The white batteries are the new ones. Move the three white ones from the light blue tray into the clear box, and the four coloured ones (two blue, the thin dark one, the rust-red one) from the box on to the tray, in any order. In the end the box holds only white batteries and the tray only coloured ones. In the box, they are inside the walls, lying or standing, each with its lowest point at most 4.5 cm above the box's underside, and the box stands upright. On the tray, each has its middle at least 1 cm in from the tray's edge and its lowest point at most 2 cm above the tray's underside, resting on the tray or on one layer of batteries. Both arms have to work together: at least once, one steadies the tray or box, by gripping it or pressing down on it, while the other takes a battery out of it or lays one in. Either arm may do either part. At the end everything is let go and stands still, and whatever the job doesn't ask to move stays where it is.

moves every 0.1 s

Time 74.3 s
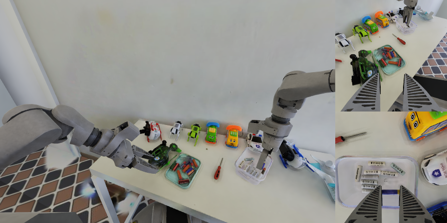C528 R612635366500600500570500571047e628521298 L487613346562575524537500407060e388558260 E500530

R495451503 Le497492500
R489445505 Le497491500
R467463510501498499500 L497501503
R448482513501496499500
R436497510500494499500
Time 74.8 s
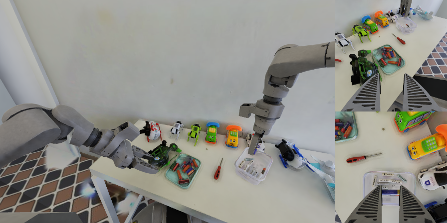C528 R596618370500600502568499573047e623513303 L487613346562575524537500407060e387556260 E500530

R435503508499495499500
R433506507499495499500e465497536
R434506508499495499500e460495535 Le497490501
R433502513500494499500 Le497489501
R430502513500494499500
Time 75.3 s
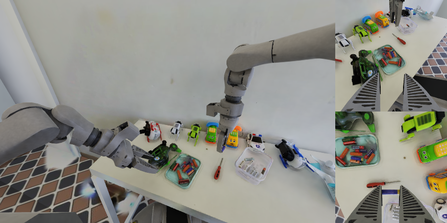C528 R566618375500600501563499578047e607513318 L487613347562575524537500407060e386554260 E500530

R431504510500495499500
R431504509500495499500
R432504509499495499500e440499520
R432505508499494500500e436499515
R441510509501494500500 Le497490501
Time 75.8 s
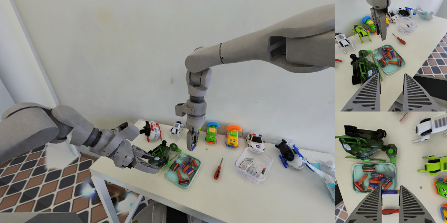C528 R532620379500600500557500582047e579514329 L487613346562575524537500407060e386554260 E500530

R455518508501495499500 Le497489501
R472529504
R481535501
R491537499e487515500
R497537499e492513500
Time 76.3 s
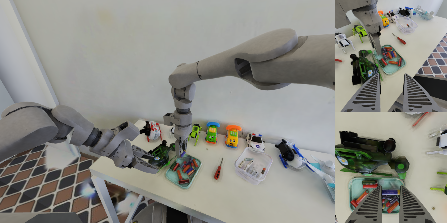C528 R518635382501600501553499585047e564523330 L487613346562575524537500407060e386551260 E500530

R495524502
R497518499
R500510499
R501504500 Le499495501
Le499495501
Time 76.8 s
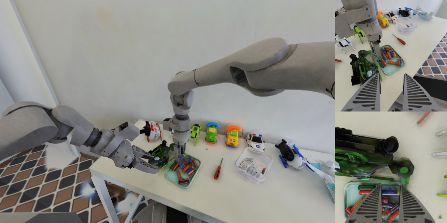C528 R517640381501600501553499585047e563526330 L487613346562575524537500407060e385550260 E500530

hold
R502501501
R502501501
hold
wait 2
R500500500500500500514
